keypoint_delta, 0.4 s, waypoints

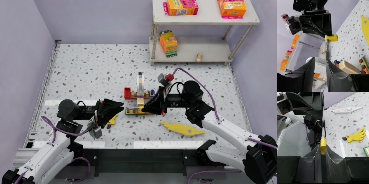R 29 712 328, -100 5 2, 4 50 86, 10. L -68 698 324, 100 -8 -3, 6 90 -43, 23. Camera 961, 0 87 49, 100 -1 0

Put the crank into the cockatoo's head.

R501503500500507507499496489 L499515497499507496501503507
